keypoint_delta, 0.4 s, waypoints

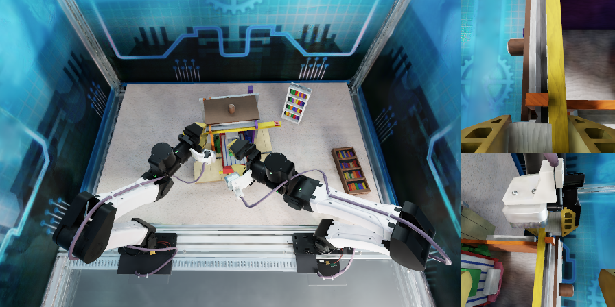R -8 699 373, -77 24 59, -13 -97 22, 92. L -107 712 484, 60 0 80, 1 100 -1, 38. Camera 942, -2 88 48, 100 2 0

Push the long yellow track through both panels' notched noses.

R500500500501505499499496501 L500500499501513500501486499
